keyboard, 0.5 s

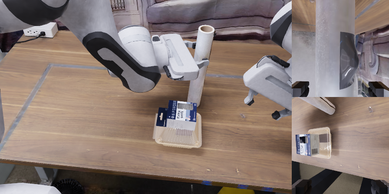R 304 510 487, -47 88 -3, 88 46 -14, 76. L 170 499 710, 98 -1 21, -21 0 98, 77. Camera 717, 0 70 72, 100 -1 0

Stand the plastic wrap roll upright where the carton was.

R> z2 L> a52 r2 s9
